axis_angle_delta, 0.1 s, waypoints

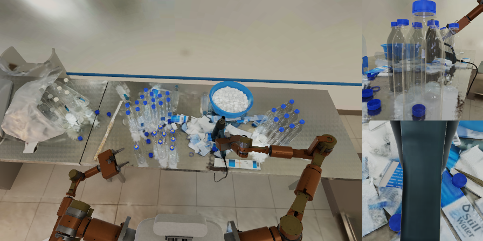R 575 -255 156, 73 18 -66, 25 -97 1, 84. L 421 349 143, 43 -87 22, -90 -44 0, 84. Camera -82 0 1304, 56 1 -83, 4 -100 1

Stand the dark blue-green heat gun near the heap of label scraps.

right position: 0.8 0.4 -1.4; rotation: 0.52 -0.65 -0.55 0.9
left position: 0.1 0.0 0.0; rotation: 0.04 0.95 -0.30 0.4
